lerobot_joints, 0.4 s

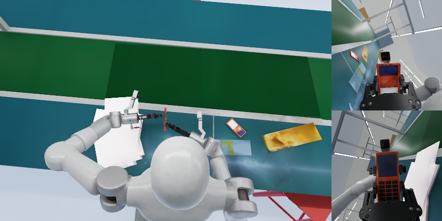R joints -14 13 -15 -108 72 43 24, 347 49 218, 41 91 8, 35 -7 -94, 53. L joints -53 54 92 -83 -115 23 -60, 386 68 232, 11 -99 12, -35 7 93, 52. Camera -30 51 1308, 38 0 -92, 5 -100 2
{"right_j1.pos": -14.3, "right_j2.pos": 12.6, "right_j3.pos": -14.7, "right_j4.pos": -107.6, "right_j5.pos": 71.7, "right_j6.pos": 42.6, "right_j7.pos": 24.0, "right_grip.pos": 74, "left_j1.pos": -53.3, "left_j2.pos": 54.4, "left_j3.pos": 92.4, "left_j4.pos": -82.6, "left_j5.pos": -114.7, "left_j6.pos": 22.5, "left_j7.pos": -60.0, "left_grip.pos": 74}

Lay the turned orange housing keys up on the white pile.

{"right_j1.pos": -17.4, "right_j2.pos": 15.3, "right_j3.pos": -11.6, "right_j4.pos": -116.3, "right_j5.pos": 71.7, "right_j6.pos": 47.2, "right_j7.pos": 14.3, "right_grip.pos": 53, "left_j1.pos": -46.6, "left_j2.pos": 49.6, "left_j3.pos": 89.7, "left_j4.pos": -71.6, "left_j5.pos": -112.0, "left_j6.pos": 22.0, "left_j7.pos": -74.5, "left_grip.pos": 100}
